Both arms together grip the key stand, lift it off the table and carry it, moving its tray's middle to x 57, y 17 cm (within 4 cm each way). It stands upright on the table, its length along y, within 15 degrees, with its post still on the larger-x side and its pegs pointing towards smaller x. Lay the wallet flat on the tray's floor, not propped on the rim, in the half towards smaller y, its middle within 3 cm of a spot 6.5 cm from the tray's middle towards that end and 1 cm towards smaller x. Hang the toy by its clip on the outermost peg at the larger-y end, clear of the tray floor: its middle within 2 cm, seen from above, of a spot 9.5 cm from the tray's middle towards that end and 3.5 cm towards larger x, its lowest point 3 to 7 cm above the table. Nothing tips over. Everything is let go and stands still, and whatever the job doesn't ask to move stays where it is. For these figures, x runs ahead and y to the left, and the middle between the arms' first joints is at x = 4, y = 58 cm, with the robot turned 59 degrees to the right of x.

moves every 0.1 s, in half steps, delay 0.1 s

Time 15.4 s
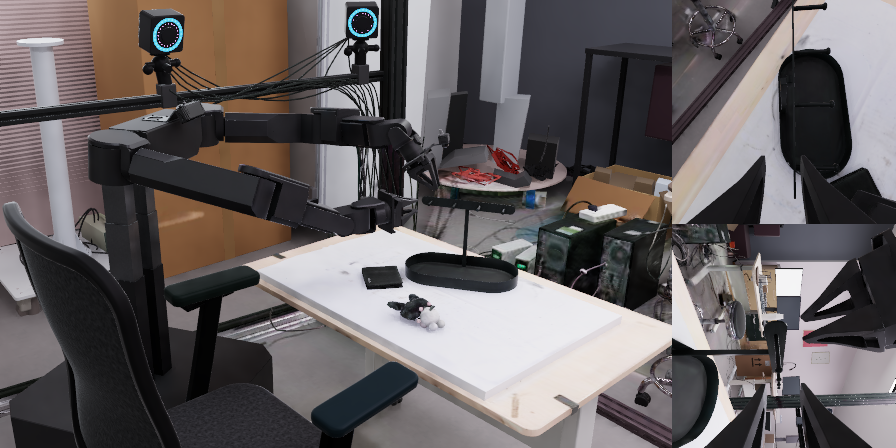C520 R551645701585498553498400499025e453609642 L567638714557580482469501405026e490602781

R499502496
hold
hold
hold
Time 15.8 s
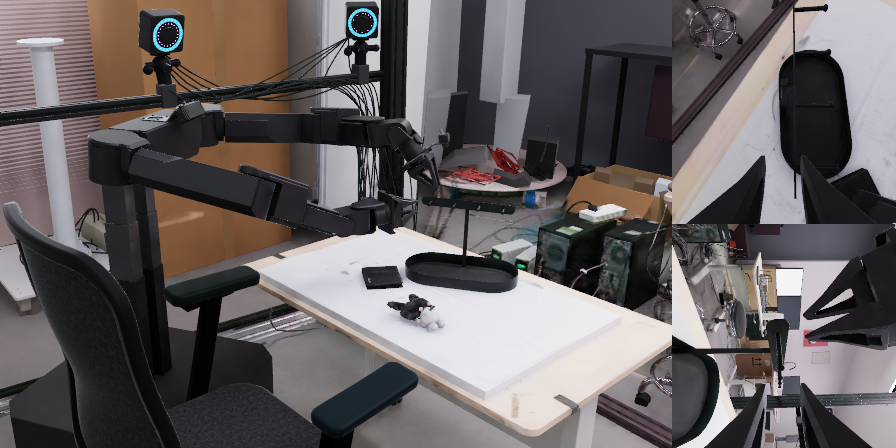C520 R551645700585498553499400499025e453609642 L567637714557580482469501405026e490601780

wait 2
R517502505 L512516487
R532502508499500503500 L522530477498502501500
R541500507 L522540477
R524490515 L513532495
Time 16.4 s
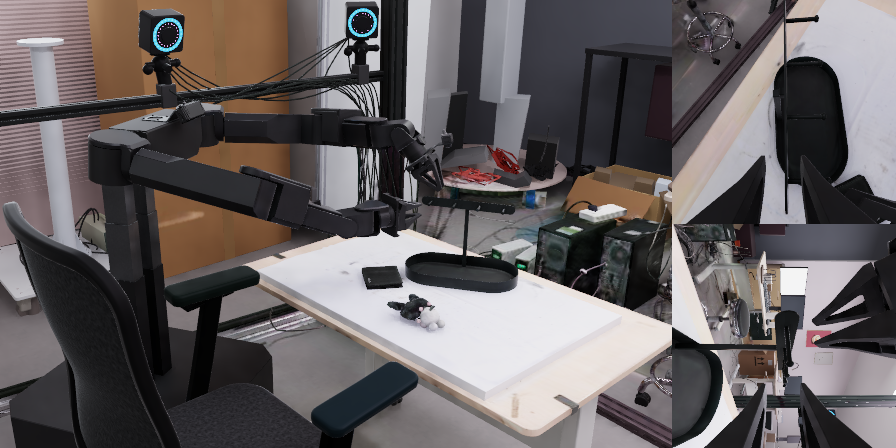C520 R555647700585501553500400501025e454610644 L570637710558579480467501406026e491602777

R519490512 L511540507502498506500
R519496512 L511546507502498506500
R521496516 L511548502502498506500
R517494517 L506544498
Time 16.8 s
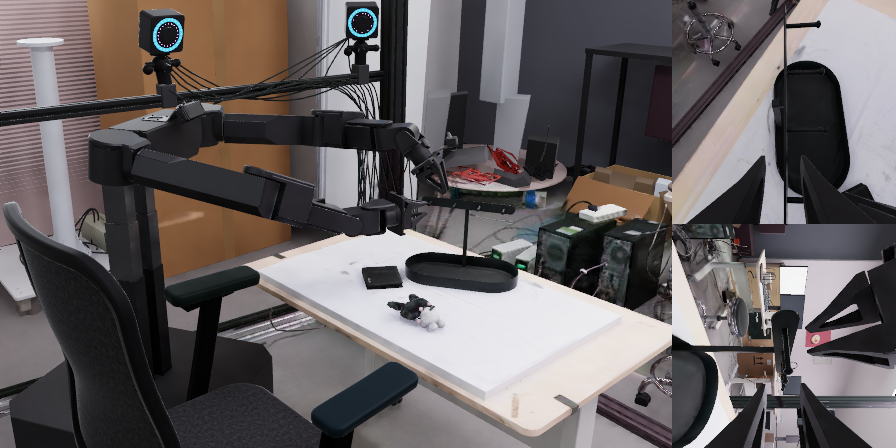C520 R558646701585501553500400502025e455612648 L573639710558579481468501405026e491602774

R515492514e503512516 L504540501
R514492510e503512514 L505540502
R515494512 L505542502
R512496517 L505542502
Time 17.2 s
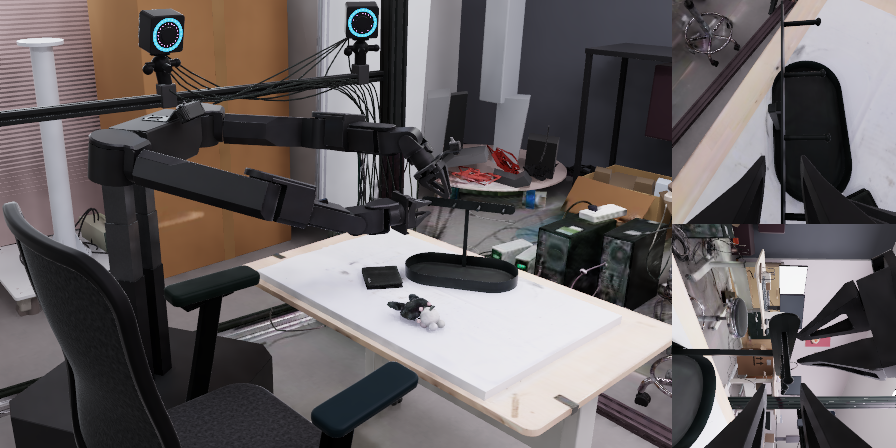C520 R561646702585500552500400501025e456613651 L574642708558579481468501405026e491603772

R509494514 L501536504
R503494509 L498530505
R504494505 L498528505
R503494508 L497528503
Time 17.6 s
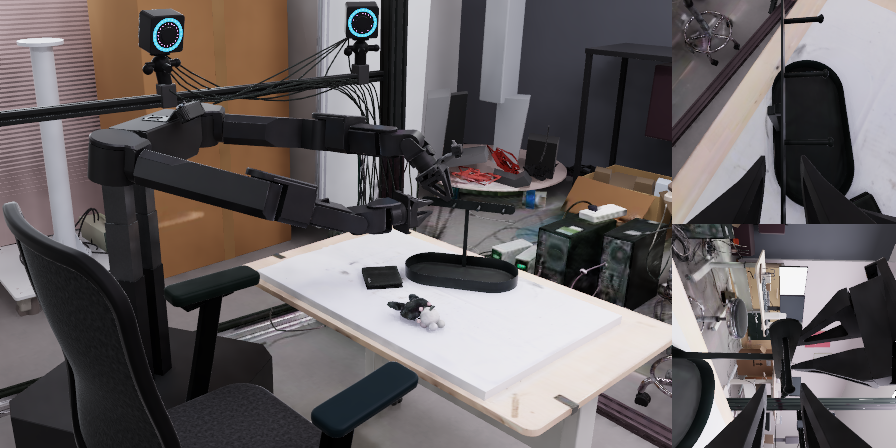C520 R562646703585500553499400502025e456614653 L575643708558579481468501405026e492604770

R503494508 L497528503
R501496508 L494528502
R501498508 L496522501
L498510501
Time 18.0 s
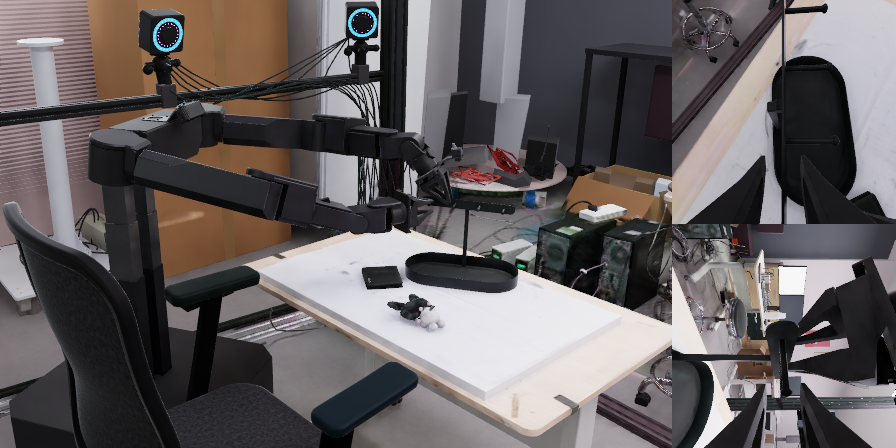C520 R562646704585500552499400501025e456614653 L575646709557580481468501405026e492605770

hold
R500500500500502500474 L501502502500500500474
R498500501500502500474 L499502503498500501474
R497500503500500500489 L499502503498500501490
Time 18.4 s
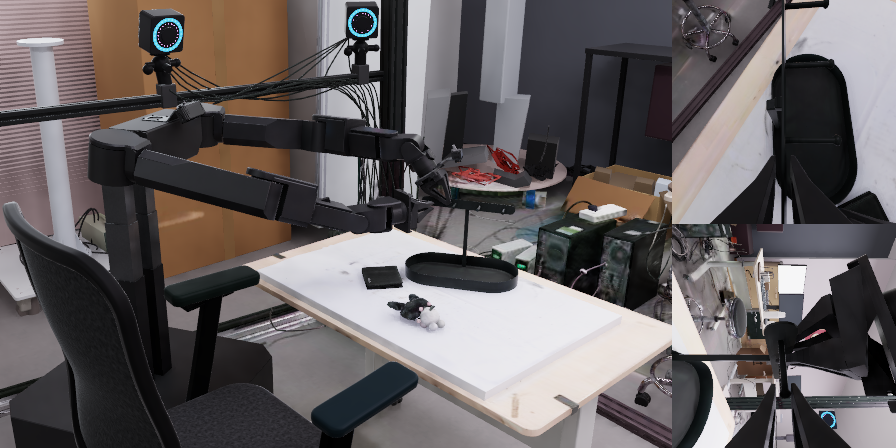C520 R562645704586499552499400500010e456614654 L575647709557580481468500405007e492605770

R498502501500500500492 L499502504
R499502503500500500492
R499502503500500500492
R498502501
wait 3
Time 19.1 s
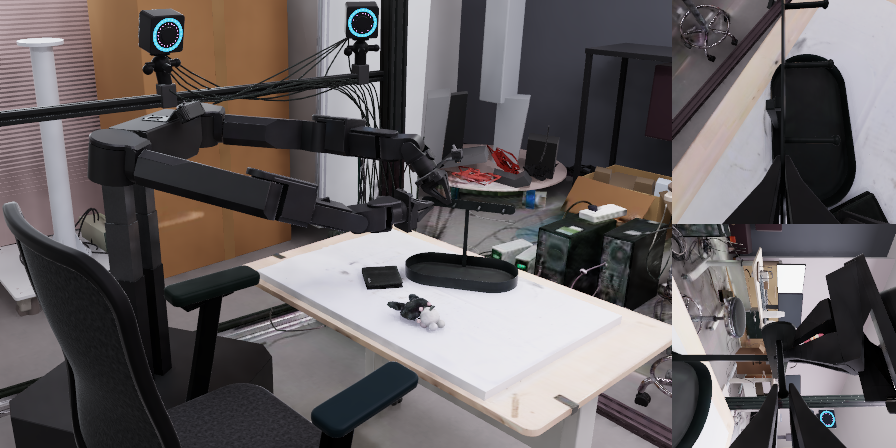C520 R562645704586499551499400500008e456614654 L575647708557580480468500405003e492606771

hold
R499502503
R497502503
hold
R497502503
R498502505
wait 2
R495472504500498500492 L498468501489500493498
R492444507500496500492 L495434504479500488498
R479434531498492501492 L482424521483508489498
